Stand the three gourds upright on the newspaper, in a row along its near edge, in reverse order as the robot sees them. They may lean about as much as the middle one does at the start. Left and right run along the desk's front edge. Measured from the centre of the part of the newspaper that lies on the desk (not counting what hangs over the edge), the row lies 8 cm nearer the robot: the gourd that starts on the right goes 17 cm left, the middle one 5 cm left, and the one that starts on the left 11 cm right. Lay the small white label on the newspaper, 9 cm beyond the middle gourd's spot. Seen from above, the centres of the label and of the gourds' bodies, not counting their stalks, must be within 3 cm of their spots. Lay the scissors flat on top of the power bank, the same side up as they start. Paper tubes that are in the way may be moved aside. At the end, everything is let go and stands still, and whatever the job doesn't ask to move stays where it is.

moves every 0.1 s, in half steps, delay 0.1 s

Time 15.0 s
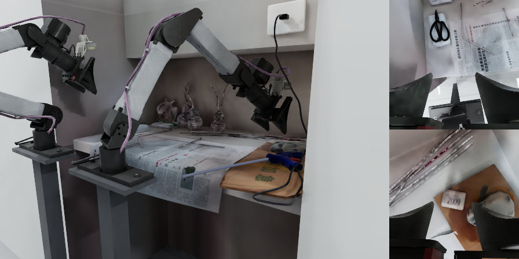C511 R574548480571563532545494411078 L410515497559556558570500429087

R513518503485510529500
R518522504485512532500
R523534506490512523500
R529542505492510514500
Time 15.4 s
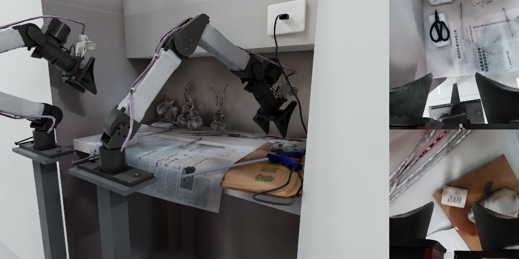C511 R575552481557578524544495411078 L410515497559556558570500429087

R523542500494508508500
R518536496496506502500
R511518493497506500500
R506510492498506499500
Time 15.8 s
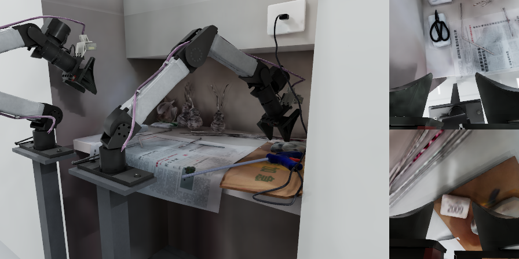C511 R578557482554581522543496410078 L410515497559556558570500429087

R503510492
R501510493
R499512492
R499512492
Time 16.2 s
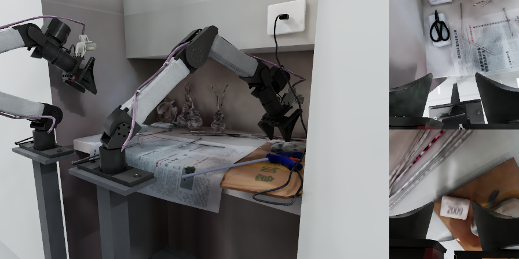C511 R578557482554581522542496409078 L410515497559556558570500429087

R499512492
R496512492
R496512492
R495510493
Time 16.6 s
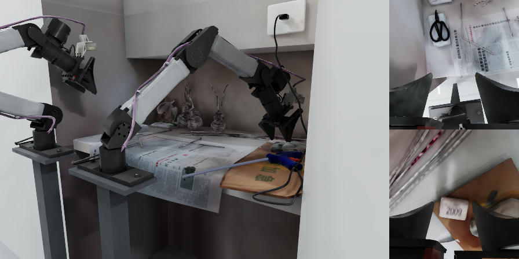C511 R579557482555581521541495409078 L410515497559556558570500429087

R494510495
R492510497
R492510497
R492510497
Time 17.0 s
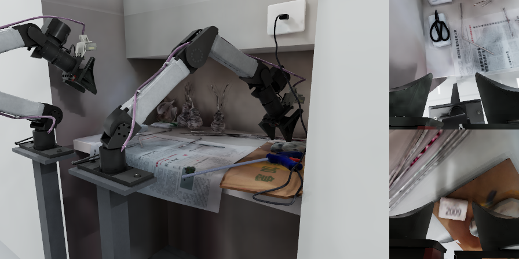C511 R579557482556580520540495409078 L410515497559556558570500429087

R492510497498500503467
R492508497498498503467
R492508501499498504481
R489508504501496506489
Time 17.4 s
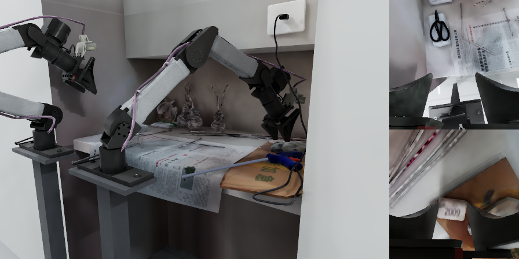C511 R580558481557580518539493408057 L410515497559556558570500429087

R492508504501496506489
R492508504501496506489
R492508504
R493506505
R493506505
R493506505
R493506505
R493506505
R493506505
R493506505
R493488505503500500490
R494472508505502497490
R484452510506504492490
R478434515510506485490
R456418524515506471490
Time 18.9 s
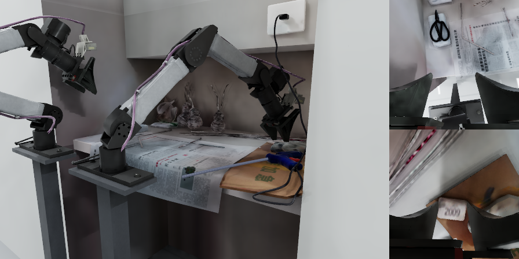C511 R578558480557580518538494408057 L410515497559556558570500429087

R435404540521504458490
R397398546520500455490
R377394545519496457490
R362412526513490474490
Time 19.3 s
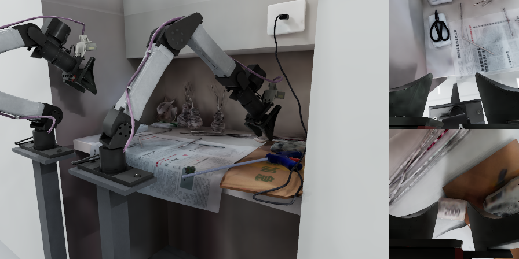C511 R563554485567570525540495408057 L410515497559556558570500429087

R359430511507486488490
R359446503502482497490
R361454502502478501490
R356460508502474504490
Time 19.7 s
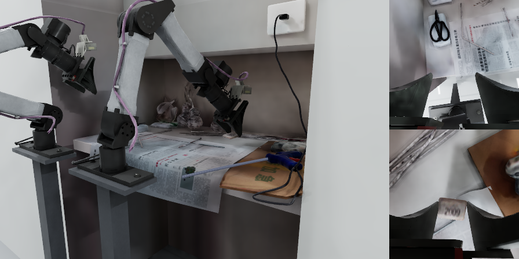C511 R536551485563571532550494413057 L410515497559556558570500429087

R354464510505472507490
R353468521505476509490
R351472530505480509490
R368474541507492508490
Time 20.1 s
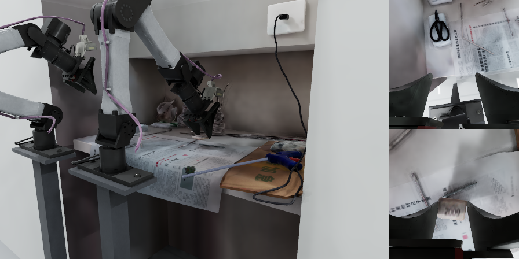C511 R508553484550579536564495423057 L410515497559556558570500429087

R387478543508502506490
R425480537510512500490
R450482534512514497490
R474492526511516496490
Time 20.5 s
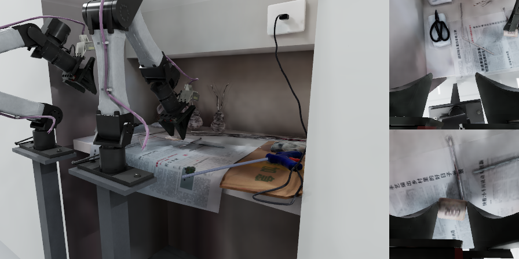C511 R487555488541583536568498427057 L410515497559556558570500429087

R484506520507514495490
R493514515505512494490
R499512517508508493490
R508498516509506492490
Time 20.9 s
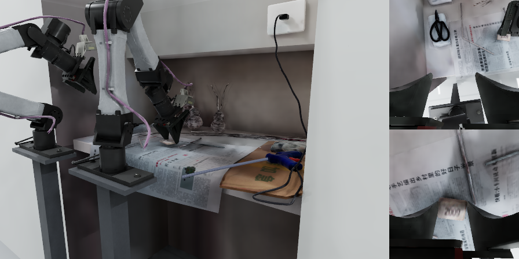C511 R483560489541584534565499424057 L410515497559556558570500429087

R508486516509504492490
R508480516507504491490
R508480516507502491490
R509480515507502491490
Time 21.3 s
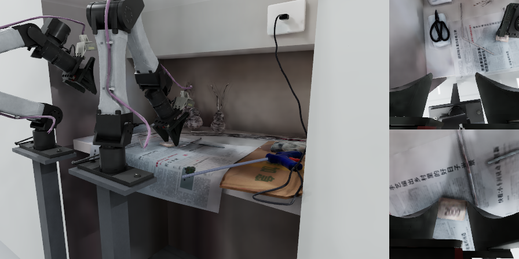C511 R483561489542584534564499423057 L410515497559556558570500429087

R509480515506502492490
R507482513505502494490
R506482512507502495490
R506484512505500497490
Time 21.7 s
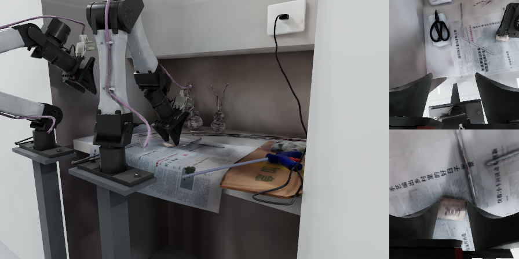C511 R483561490544583534564498423057 L410515497559556558570500429087

R504484511505500497490
R503486510
R503486510
R503486510
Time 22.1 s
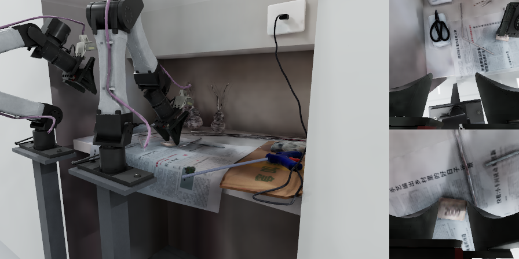C511 R484560490545582534563498423057 L410515497559556558570500429087

R503490510
R501492508
R501494508
R501496506
